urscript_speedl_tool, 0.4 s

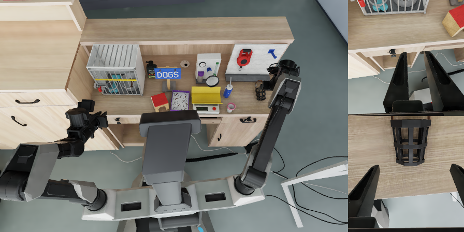R 506 896 621, 3 95 31, 100 0 -10, 80. L -322 733 395, 10 55 83, 99 -4 -9, 19. Camera 997, -1 89 46, 100 2 0

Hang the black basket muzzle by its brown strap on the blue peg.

speedl(in_tool([0.001, -0.002, 0.057, 0.00, 0.00, 0.00]), a=5) # right
rq_move(60) # right
speedl(in_tool([0.000, 0.000, 0.000, 0.00, 0.00, 0.00]), a=5) # left
rq_move(207) # left
